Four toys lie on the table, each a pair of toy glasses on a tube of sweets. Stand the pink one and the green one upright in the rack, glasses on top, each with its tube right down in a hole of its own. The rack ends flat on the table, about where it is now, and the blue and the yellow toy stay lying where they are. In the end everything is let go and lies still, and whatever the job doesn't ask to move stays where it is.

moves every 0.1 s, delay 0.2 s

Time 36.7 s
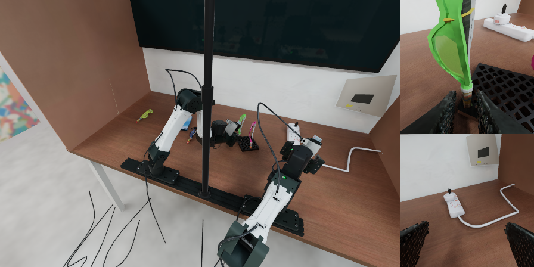C539 R603627378565509576575508435091 L556661440581529551553505415027

L495492496
L488488491
L478480485500500500500
L475468483500500501500
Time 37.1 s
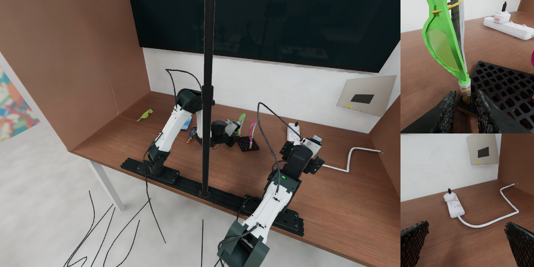C539 R603627378565509576575508435091 L553662438580532551552505415027

L472461481499500502514
L472458481499500503514
L478459486499500501515
L484461490500500500509
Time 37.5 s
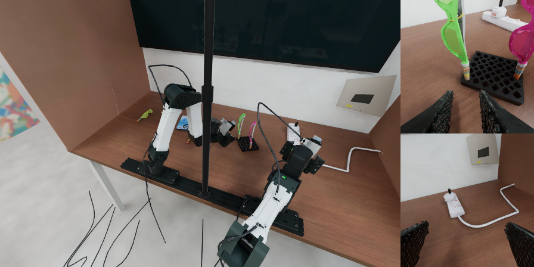C539 R603627378565509576575508435091 L541653430578540549552505414043

L492474496501499499505
L497485499
L499496500
L499499500
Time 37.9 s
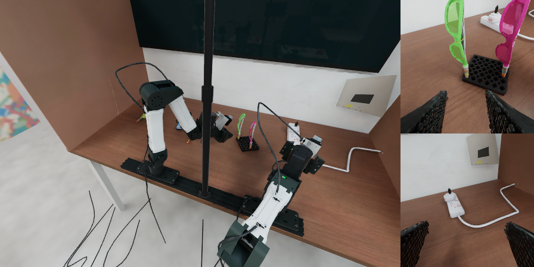C539 R603627378565509576575508435091 L538645429578539549552505414050

L499498500
L499498500
L500497500
L500497500
L500497501
hold
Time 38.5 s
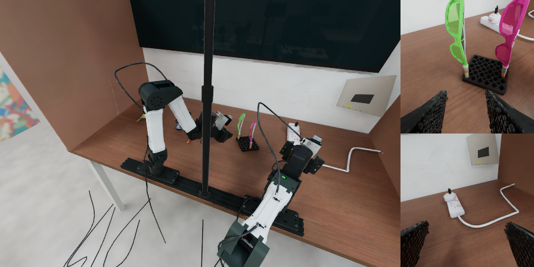C539 R603627378565509576575508435091 L538645429578539549552504414050

hold
hold
hold
hold
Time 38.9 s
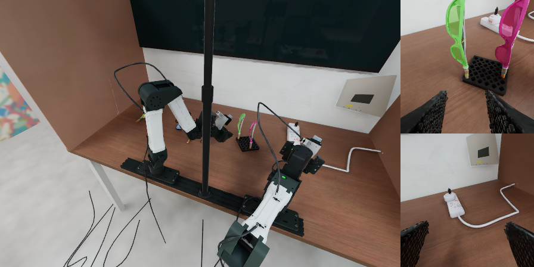C539 R603627378565509576575508435091 L538645429578539549552504415050

hold
hold
hold
hold
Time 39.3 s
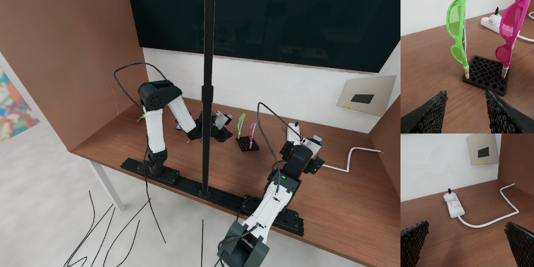C539 R603627378565509576575508435091 L538645429578539549552505415050

hold
hold
hold
hold
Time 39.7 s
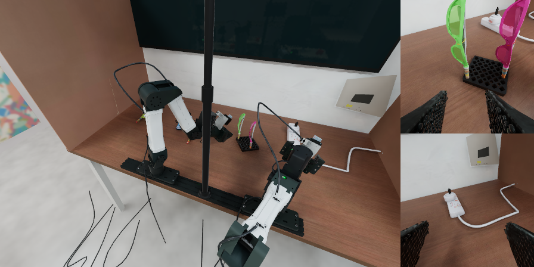C539 R603627378565509576575508435091 L538645429578539549552505415050

hold
hold
hold
hold
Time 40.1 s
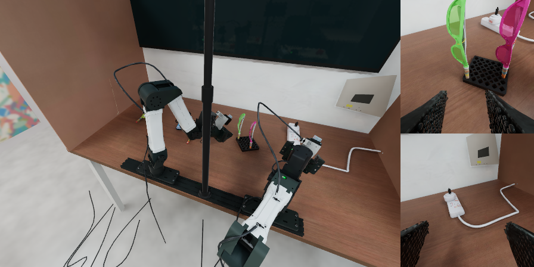C539 R603627378565509576575508435091 L538645429578539549552505415050

done
